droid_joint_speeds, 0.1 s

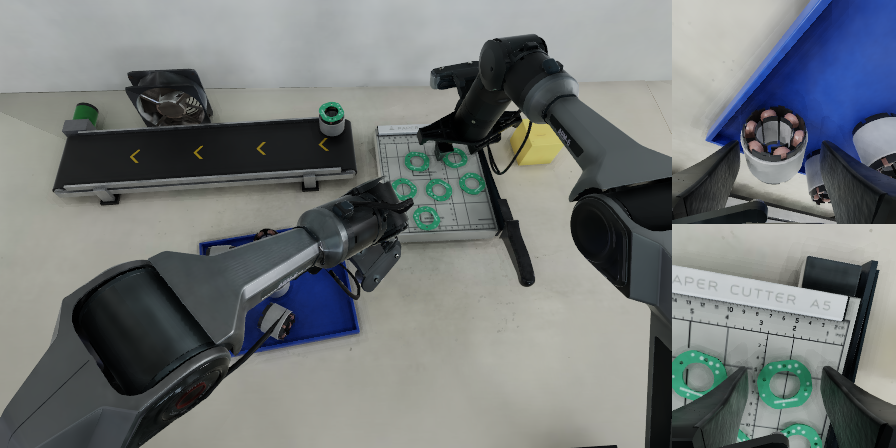R joints 9 140 -121 2 66 -2, 522 -214 18, 15 2 -99, 17 -99 0, 53. L joints -50 134 -99 28 66 72, 360 32 0, 27 34 -90, -73 68 4, 59. Camera 89 9 589, 46 -2 -89, -4 -100 0

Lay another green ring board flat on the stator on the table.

[0.00, 0.03, -0.02, 0.01, 0.01, -0.02, 0.47, 0.00, 0.02, 0.03, 0.01, -0.04, -0.02, 0.40]
